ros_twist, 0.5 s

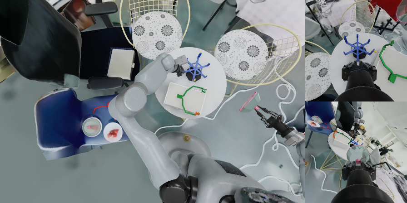R 415 -239 199, 61 61 -50, 75 -26 61, 24. L 583 194 81, 21 -45 -87, -89 -45 2, 12. Camera 221 327 1141, 12 2 -99, 20 -98 0

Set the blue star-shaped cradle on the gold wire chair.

right_twist: {linear: {x: 0.000, y: 0.000, z: 0.000}, angular: {x: 0.00, y: 0.00, z: 0.00}}
right_gripper: {position: 0.000}
left_twist: {linear: {x: 0.006, y: -0.120, z: -0.006}, angular: {x: 0.01, y: 0.00, z: -0.15}}
left_gripper: {position: 0.000}
